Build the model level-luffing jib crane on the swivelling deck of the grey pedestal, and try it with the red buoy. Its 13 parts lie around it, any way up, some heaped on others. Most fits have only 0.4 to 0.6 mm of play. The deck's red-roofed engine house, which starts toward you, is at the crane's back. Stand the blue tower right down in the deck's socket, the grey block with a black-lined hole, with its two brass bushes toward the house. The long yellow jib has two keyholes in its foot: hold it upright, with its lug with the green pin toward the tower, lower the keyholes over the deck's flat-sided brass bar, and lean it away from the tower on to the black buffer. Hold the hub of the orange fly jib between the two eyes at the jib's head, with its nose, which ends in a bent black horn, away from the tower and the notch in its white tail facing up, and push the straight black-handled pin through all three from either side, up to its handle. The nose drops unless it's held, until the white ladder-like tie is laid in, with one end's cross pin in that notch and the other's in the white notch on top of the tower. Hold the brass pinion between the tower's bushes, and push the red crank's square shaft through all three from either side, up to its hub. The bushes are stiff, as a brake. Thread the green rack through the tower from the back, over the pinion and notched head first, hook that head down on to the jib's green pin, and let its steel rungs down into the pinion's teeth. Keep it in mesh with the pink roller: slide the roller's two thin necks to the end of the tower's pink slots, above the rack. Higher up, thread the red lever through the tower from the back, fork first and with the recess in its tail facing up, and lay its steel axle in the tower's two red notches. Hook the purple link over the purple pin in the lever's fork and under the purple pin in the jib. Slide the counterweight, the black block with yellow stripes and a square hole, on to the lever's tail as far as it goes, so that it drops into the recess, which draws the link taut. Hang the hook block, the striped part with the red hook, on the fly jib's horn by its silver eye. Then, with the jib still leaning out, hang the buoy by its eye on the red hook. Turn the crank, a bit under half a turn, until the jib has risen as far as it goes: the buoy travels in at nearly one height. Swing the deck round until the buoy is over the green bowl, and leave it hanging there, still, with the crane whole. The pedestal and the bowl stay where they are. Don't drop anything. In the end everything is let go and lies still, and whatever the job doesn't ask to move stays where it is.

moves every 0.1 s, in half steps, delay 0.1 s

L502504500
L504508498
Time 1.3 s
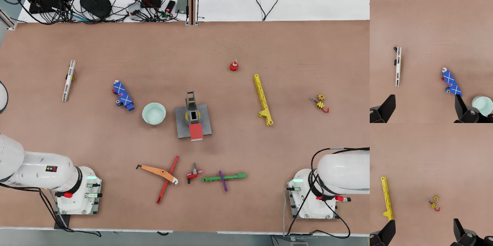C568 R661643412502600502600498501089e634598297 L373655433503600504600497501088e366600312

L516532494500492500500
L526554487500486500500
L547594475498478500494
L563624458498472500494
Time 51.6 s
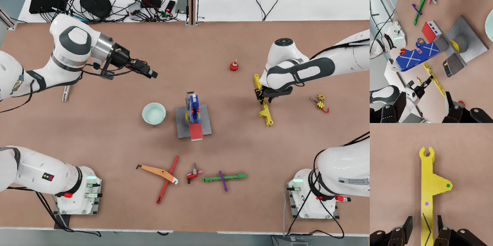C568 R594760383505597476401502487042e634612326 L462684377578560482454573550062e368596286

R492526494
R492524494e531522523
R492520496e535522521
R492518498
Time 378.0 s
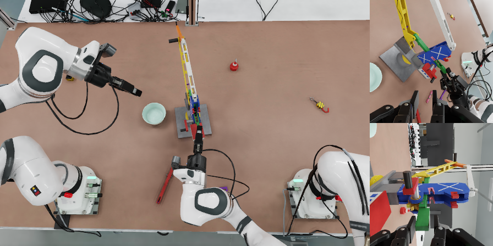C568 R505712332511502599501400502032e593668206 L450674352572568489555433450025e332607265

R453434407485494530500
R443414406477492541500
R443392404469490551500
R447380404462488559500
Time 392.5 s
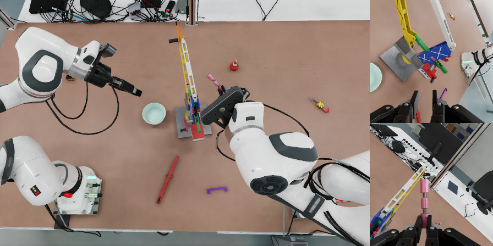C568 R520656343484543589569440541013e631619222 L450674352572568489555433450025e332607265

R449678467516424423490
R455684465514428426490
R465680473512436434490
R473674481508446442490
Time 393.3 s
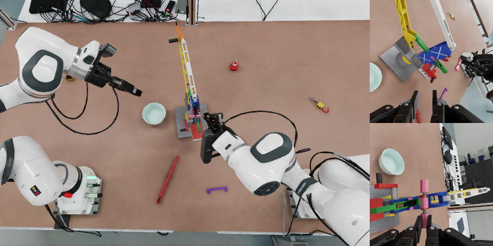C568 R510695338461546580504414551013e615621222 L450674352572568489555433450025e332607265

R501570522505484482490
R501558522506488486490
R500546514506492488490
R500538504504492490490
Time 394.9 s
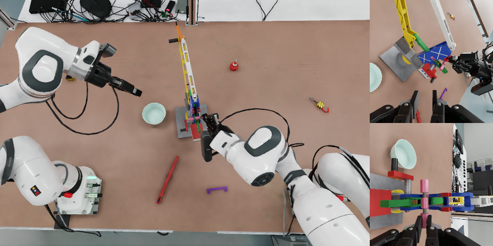C568 R510706343459548578491413549013e599632218 L450674352572568489555433450025e332607265

hold
R502500500
R500502500500502500490
R500508508500506500490
R500514516500508498490
R501520524500512498490
R497522532500514498490
R493516530500512498490
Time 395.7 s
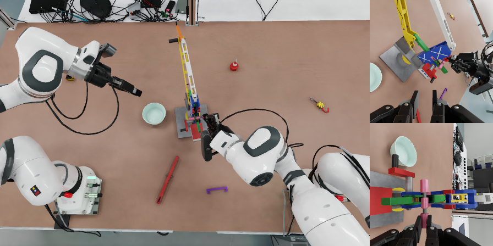C568 R511708344461548579492413549013e598633218 L450674352572568489555433450025e332607265

R487510526500508498490
R487506520
R486502516
R488502512
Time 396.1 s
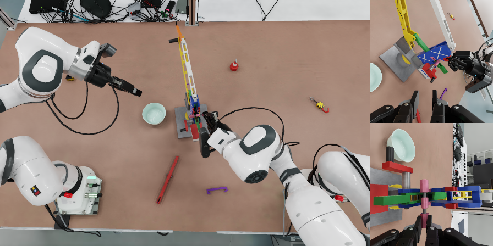C568 R511710347464548580493413548013e594633220 L450674352572568489555433450025e332607265

R488500510
R486500508
R486500506
R484500506
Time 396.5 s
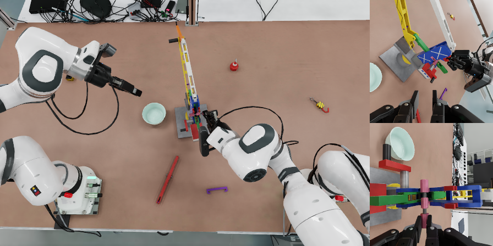C568 R511710348465548581493413548013e593634220 L450674352572568489555433450025e332607265

R482500505
R482500505
R482500505
R484500506
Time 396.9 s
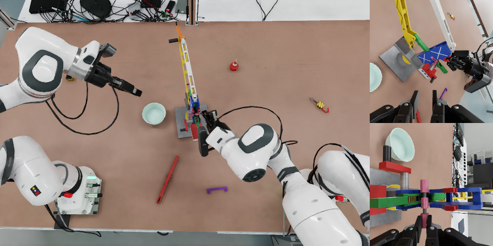C568 R510711348465548580492413548013e593634220 L450674352572568489555433450025e332607265

R484500506
R486500506498500502490
R486500508
R488500510498498504490
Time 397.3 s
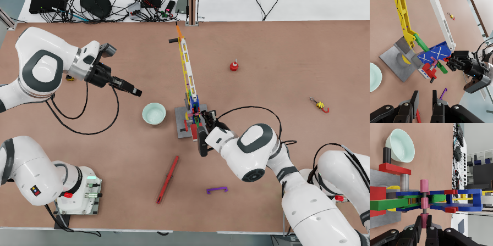C568 R510711348464548580492413548013e592634221 L450674352572568489555433450025e332607265

R488498510
R490498512500496504490
R492496512
R492496512502496502490
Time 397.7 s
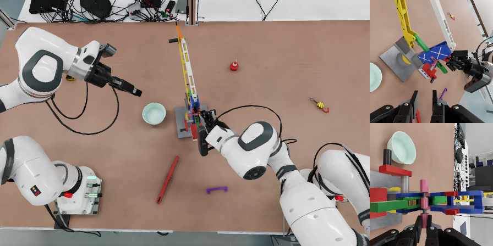C568 R509711349462549579492414550013e591635221 L450674352572568489555433450025e332607265

R494496510502496502490
R496496510
R498498510502496504490
R498498510
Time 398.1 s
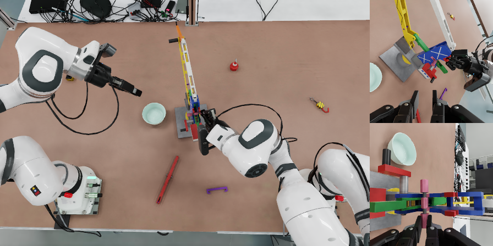C568 R509711349460549578491414550013e588638220 L450674352572568489555433450025e332607265

R500498512e486520496
R500496512e492512498
R500496510
R502496510
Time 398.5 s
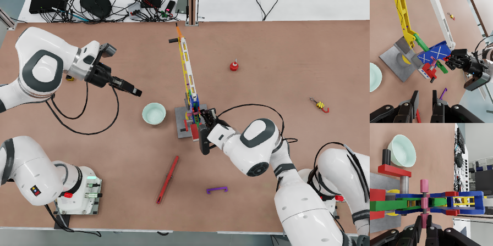C568 R508711350459548577491414550013e587641219 L450674352572568489555433450025e332607265

R502496510
R502496510
R502496510
R502496510
R502496510
R502496510
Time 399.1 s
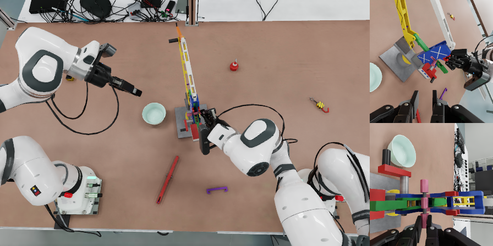C568 R508711350458548577491414549013e587641219 L450674352572568489555433450025e332607265

R502496510
R502496510
R502496508
R502496508
R500494504500498500490
R500494500498494500490
R500492496498490500490
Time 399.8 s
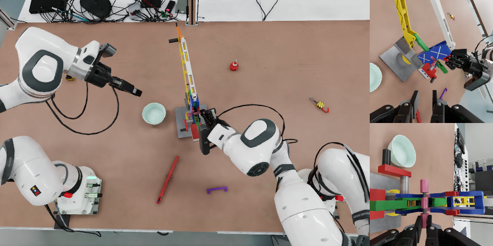C568 R508711350458548577491414549013e587641219 L450674352572568489555433450025e332607265

R498490496498490500490
R498486500500492502490
R496486504500494502490
R496486506e498490508
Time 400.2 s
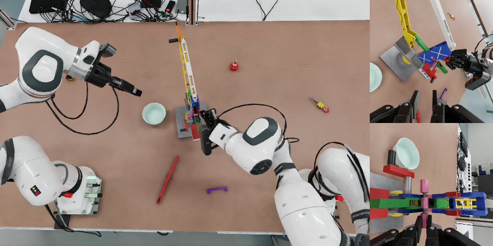C568 R508712349456550574489415551013e586641220 L450674352572568489555433450025e332607265

R496486508e498488508
R498488508
R498494508
R500496506
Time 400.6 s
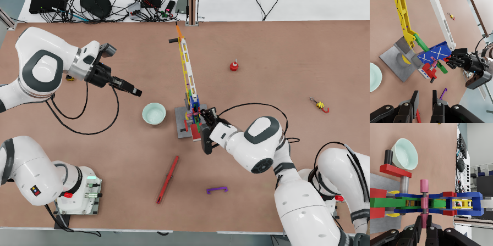C568 R508711350455549574489414550013e585641220 L450674352572568489555433450025e332607265

R500496506
R502496504
R502496504
R504496504e506480508
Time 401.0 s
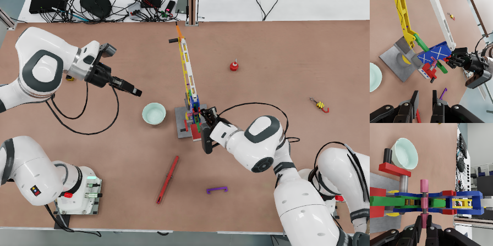C568 R509711350455549574489414550013e585641221 L450674352572568489555433450025e332607265

R506496504e506480510
R506496504
R506498502
R506498502498502500490
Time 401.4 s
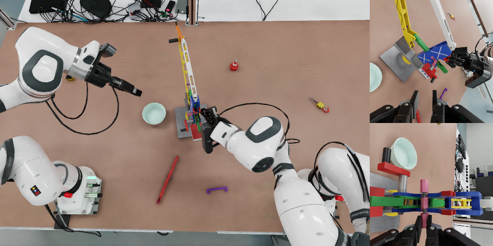C568 R509710351454549575488414549013e585642221 L450674352572568489555433450025e332607265

R504498502498504500490
R504498502498506500490
R504498502498508498490e522456513
R504500500496508498490e526452513
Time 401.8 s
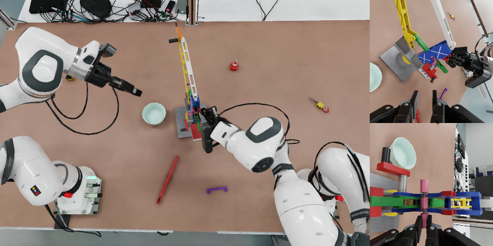C568 R509710351455548575489413549013e585641220 L450674352572568489555433450025e332607265

R502500500496510498490
R502500500496508498490
R500500500496508498490
R498502502496506498490
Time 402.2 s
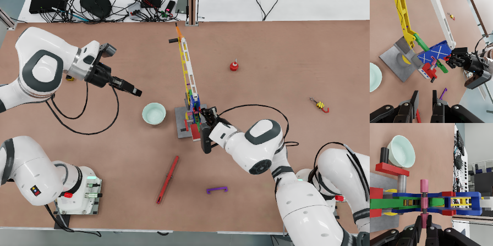C568 R509710351457548577491413549013e587639220 L450674352572568489555433450025e332607265

R498502504496506498490
R498502504496504498490
R496502504496504498490
R496502504
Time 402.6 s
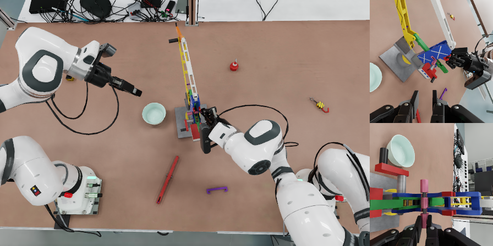C568 R509710351458548577491413549013e588638221 L450674352572568489555433450025e332607265

R496502504
R498502504
R498502504
R498502502
hold
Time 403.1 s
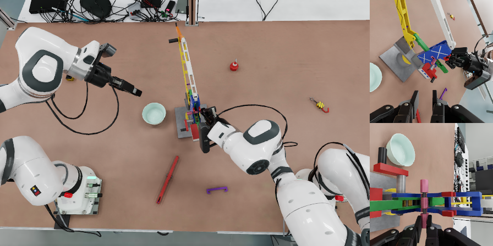C568 R509711351459549577491414550013e588636222 L450674352572568489555433450025e332607265

hold
hold
hold
hold
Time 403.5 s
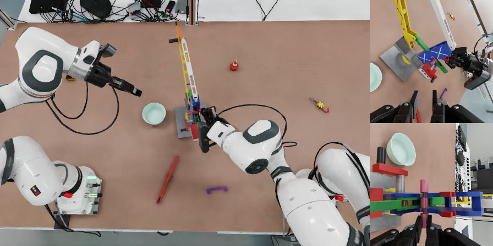C568 R509711351460550577492415551013e588634223 L450674352572568489555433450025e332607265

hold
R498498502
hold
R498500506
R498500510500498504490
R498502512
R498502516
R498502516
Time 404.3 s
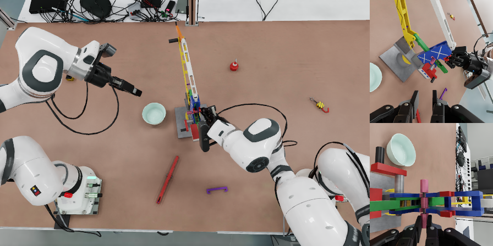C568 R509711352459551576492415552013e587634224 L450674352572568489555433450025e332607265

R498502516
R498502514
R498502512
R500500510
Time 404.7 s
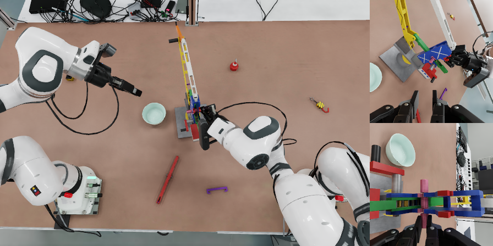C568 R508711353458551575492415553013e585634225 L450674352572568489555433450025e332607265

R500500508
R500500508
R500500508
R500500508
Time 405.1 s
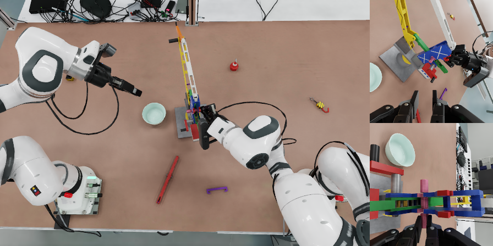C568 R508711354458551575492416553013e585635225 L450674352572568489555433450025e332607265

R500500506
R502500506
R502500506
R502502506
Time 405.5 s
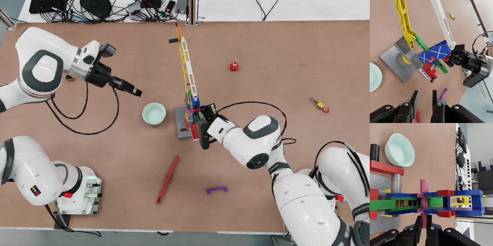C568 R508711354458550575492415552013e584636225 L450674352572568489555433450025e332607265

R502502506
R502502506
R502500502
R502500500500500500490
R502498500500500500514
R504498498500500500510
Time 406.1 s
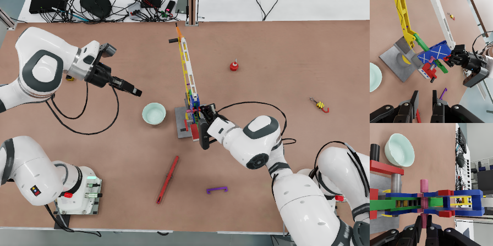C568 R508711354458550576492415552013e584636225 L450674352572568489555433450025e332607265

R504498498500500500510
R502498498
R500498494
R500498492
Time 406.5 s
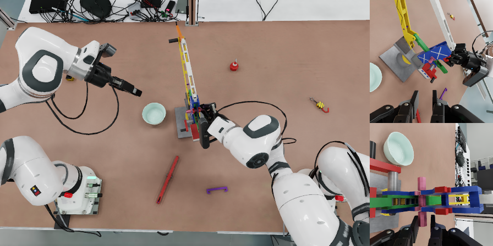C568 R509711355458550576492415552023e584636225 L450674352572568489555433450025e332607265

R500498492
R500498492
R500498492
R500498492
R500498494
R502498498
